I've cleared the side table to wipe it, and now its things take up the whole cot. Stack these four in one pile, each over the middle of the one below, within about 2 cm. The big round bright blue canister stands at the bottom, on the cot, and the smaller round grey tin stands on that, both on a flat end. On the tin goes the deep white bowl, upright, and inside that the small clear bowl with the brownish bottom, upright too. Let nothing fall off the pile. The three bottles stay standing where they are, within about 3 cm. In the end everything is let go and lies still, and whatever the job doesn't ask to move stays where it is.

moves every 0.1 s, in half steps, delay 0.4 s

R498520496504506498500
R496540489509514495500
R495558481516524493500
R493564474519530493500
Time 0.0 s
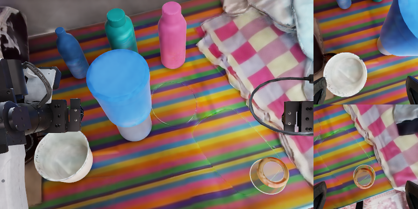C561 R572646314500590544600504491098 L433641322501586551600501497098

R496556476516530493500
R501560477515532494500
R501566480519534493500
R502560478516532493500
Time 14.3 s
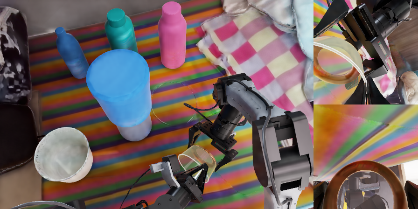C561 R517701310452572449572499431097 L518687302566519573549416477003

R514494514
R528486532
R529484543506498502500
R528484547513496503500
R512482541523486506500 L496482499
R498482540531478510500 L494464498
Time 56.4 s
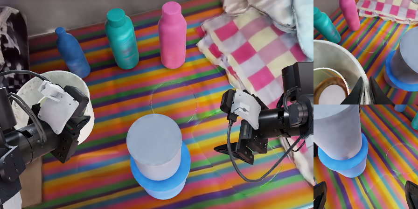C561 R524649313426565517527505596098 L455625312542564565576514437008

L550462490502484501493
L550472490503484500493
L552478491506486499493
L555482491506486499493
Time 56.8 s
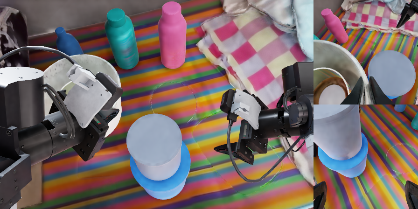C561 R524649313426565517527505596098 L473611306549563560569514429008

L530480502508484496493
L531486503508484496493
L535488498508488496493
L545496493507492498493
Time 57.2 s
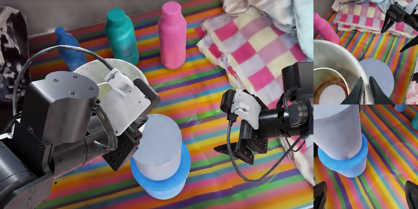C561 R524649313426565517527505596098 L486609301550565557566514426008

L538500501506490499493
L525500505506490499493
L518504507504490501493
L515508507504492501493
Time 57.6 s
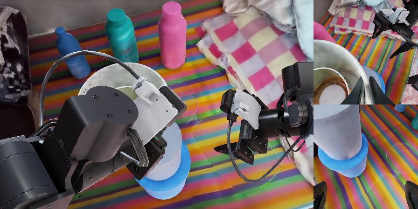C561 R524649313426565517527505596098 L495609298551564557566514426008

L515508507506492502493
L512508507506494502493
L508504506506494499493
L508504506506494499493
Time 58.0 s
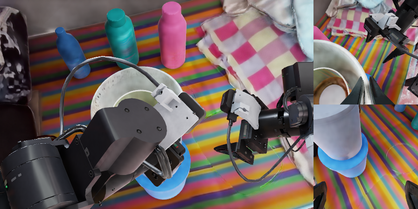C561 R524649313426565517527505596098 L500610296551564558566514426008

L505502504506494499493
L500498503506494499493
L495494506506494499493
L492490506507494498493
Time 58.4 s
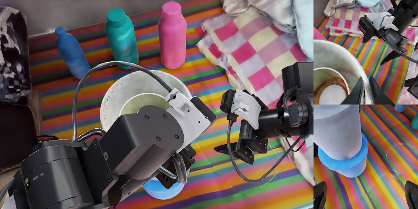C561 R524649313426565517527505596098 L504612296551564557566514426008

L491488508507494498493
L491488508507494498493
L489488507507494498493
L489488507507496498493
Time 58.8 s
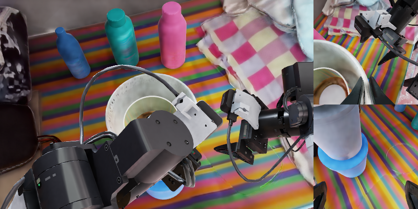C561 R524649313426565517527505596098 L506614295550565557566514426008

L491490505506496499493
L493492502
L497496503
hold
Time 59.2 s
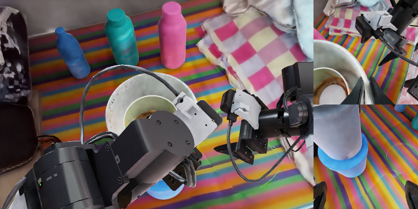C561 R524649313426565517527505596098 L505614296550564558566515427008

hold
hold
L495502493
L492508488
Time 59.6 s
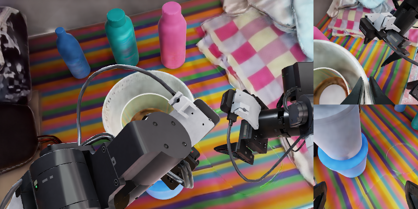C561 R524649313426565517527505596098 L505613296549563560568516428008

L492516488
L492524494
L498530499
L500534500
L501524498
L501516498
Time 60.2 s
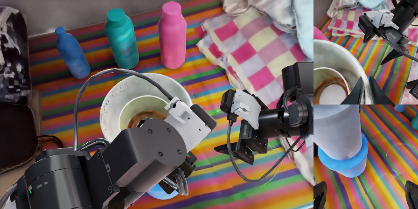C561 R524649313426565517527505596098 L503613295550562561567516428008

L501508498498500499529
L501508498498500499529
L501508498497500500519
L503512500
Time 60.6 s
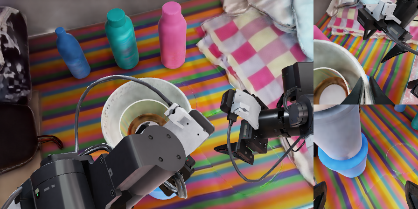C561 R524649313426565517527505596098 L503617295549562561567517428008

L503512500
L504512498
L504494498
L501476498
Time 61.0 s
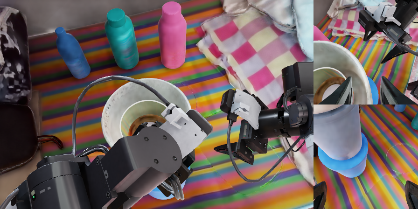C561 R524649313426565517527505596098 L503616295550561561568516428036

L490468481
L474464463501500493500
L463470456501500493522
L457470461503496490522
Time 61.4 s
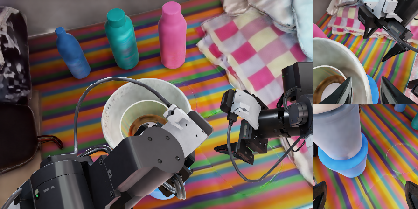C561 R524649313426565517527505596098 L503618295548563560567517428036

L467470477505494488510
L470474483503494490521
L472482484502494494521
L474484481502496494510
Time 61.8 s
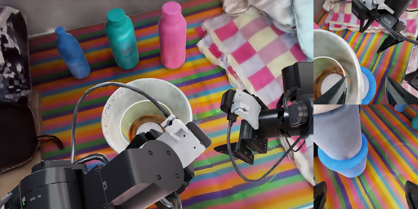C561 R524649313426565517527505596098 L500616288548566558565517426052

L478478489504496493500
L478478492504494493521
L481480492504496493521
L481480492504496493510
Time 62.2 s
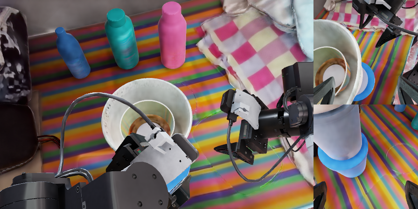C561 R524649313426565517527505596098 L496616284549565558565517426077

L478480492504496493500
L476482491502496494500
L481480492502496491500
L487480497502496491500
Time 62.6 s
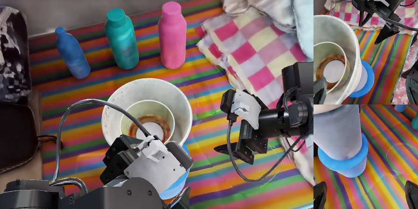C561 R524649313426565517527505596098 L494615282549565559566517426097

L489480501502496491500
L489482504502496494500
L490482502502498494500
L490482502502498494500
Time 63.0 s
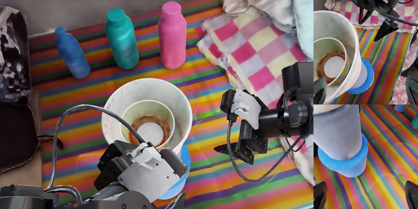C561 R524649313426565517527505596098 L492615280549565559566517427097

L493488502
L496492502
L497496500
hold
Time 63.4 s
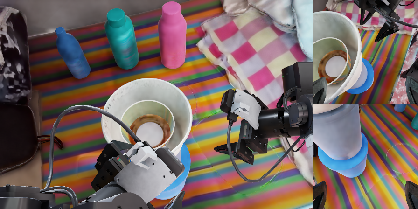C561 R524649313426565517527505596098 L491614280549564559567516427097

hold
hold
L508494512
L515488526
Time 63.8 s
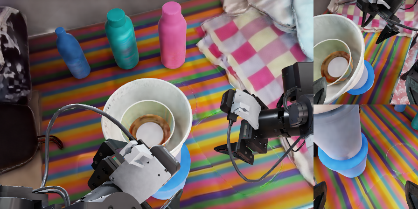C561 R524649313426565517527505596098 L491613280550562560568515428097

L524484533
L530488530499508504500
L530492523499510504500
L528498516499512504500
L525500513499510504500
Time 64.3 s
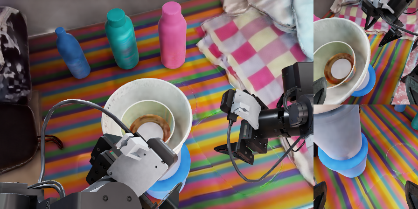C561 R524649313426565517527505596098 L490610283549561562570514430097

L518494510500510503500
L519494511499508502500
L521496512499508502500
L521498512497508503500
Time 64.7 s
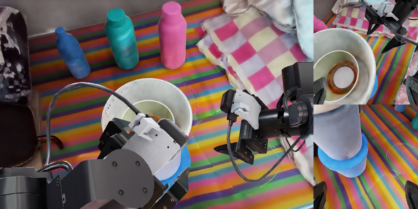C561 R524649313426565517527505596098 L494609288548562562570515430097

L518498510497508503500
L515502504499508502500
L510506501499506504500
L510506501499506504500
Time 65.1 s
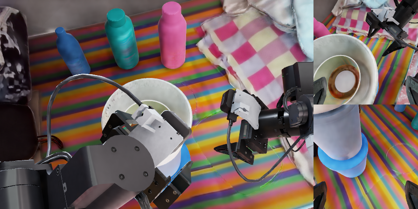C561 R524649313426565517527505596098 L495607290549562562570515430097

L510506501497506503500
L510506501497506503500
L507506501
L506504499
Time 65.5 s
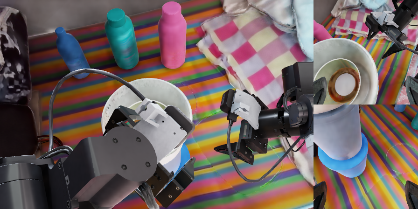C561 R524649313426565517527505596098 L496606291549562561569515429097

hold
hold
hold
hold
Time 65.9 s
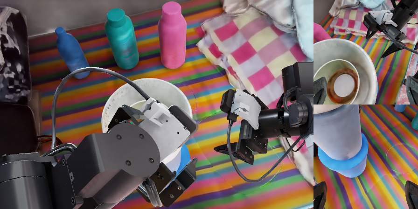C561 R524649313426565517527505596098 L497607291550563560568515428097

hold
hold
hold
hold
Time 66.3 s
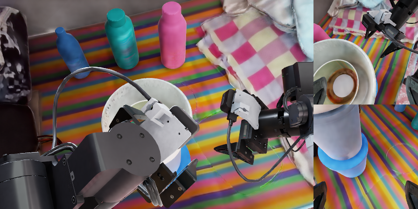C561 R524649313426565517527505596098 L497607291550563559567515427097

hold
hold
hold
hold
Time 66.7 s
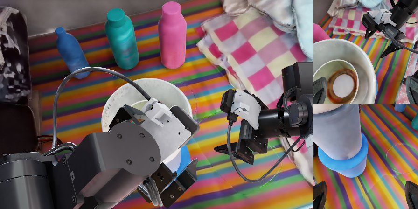C561 R524649313426565517527505596098 L497607291550563559567515427097

hold
hold
hold
hold
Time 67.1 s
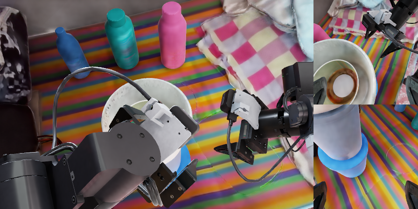C561 R524649313426565517527505596098 L497607291550563559567515427097

done
